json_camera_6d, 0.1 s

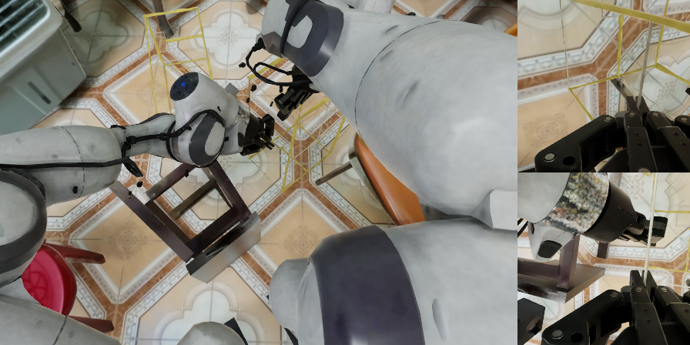R 56 -132 744, -34 44 83, 68 -49 55, 5. L 28 -78 921, 50 27 82, 66 -73 -16, 4. Camera 1058, 0 -37 -93
{"right": {"position": [0.056, -0.132, 0.744], "rotation": [-0.647, -0.751, 0.133, 0.680, -0.490, 0.546], "gripper": 0.005}, "left": {"position": [0.028, -0.078, 0.921], "rotation": [-0.563, -0.623, 0.543, 0.659, -0.735, -0.161], "gripper": 0.004}}

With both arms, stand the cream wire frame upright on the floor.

{"right": {"position": [0.056, -0.118, 0.763], "rotation": [-0.580, -0.807, 0.114, 0.714, -0.436, 0.548], "gripper": 0.000}, "left": {"position": [0.039, -0.083, 0.946], "rotation": [-0.529, -0.652, 0.544, 0.681, -0.708, -0.185], "gripper": 0.000}}
